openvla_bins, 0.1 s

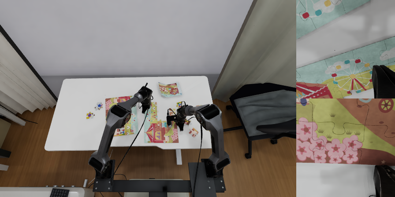R 214 182 1194, 3 49 87, -6 -87 49, 0. L -10 70 1207, 2 49 87, 31 -83 46, 0. Camera 1144, -2 -50 -87

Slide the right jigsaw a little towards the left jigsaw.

129 119 132 128 128 129 0 128 128 128 128 128 128 0
